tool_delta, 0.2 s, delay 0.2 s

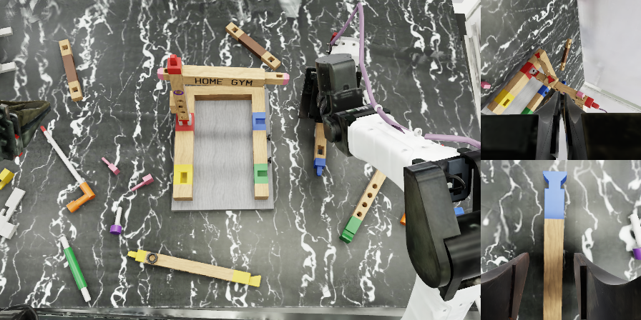R 184 779 409, 7 71 70, 99 0 -10, 50. L -284 547 280, 13 57 81, 15 -82 56, 0. Camera 803, 2 94 34, 100 -2 0

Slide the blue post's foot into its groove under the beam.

R499501502500500500501 L500500500500500500500
